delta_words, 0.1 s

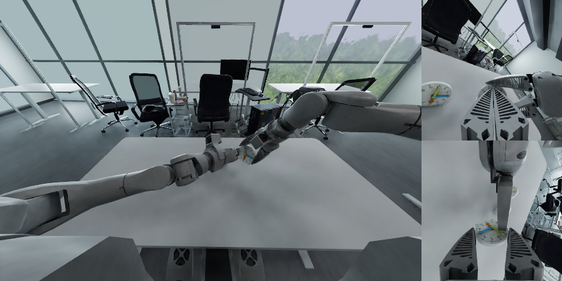R 184 410 451, -30 88 37, -47 -47 75, 95. L 156 389 457, 71 32 63, 64 -68 -37, 0. Base. Camera 576, 0 59 81, 100 0 0

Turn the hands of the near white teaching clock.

R right 0 tipaway 0 close 27 L right 2 up 2 near 2 B500500500
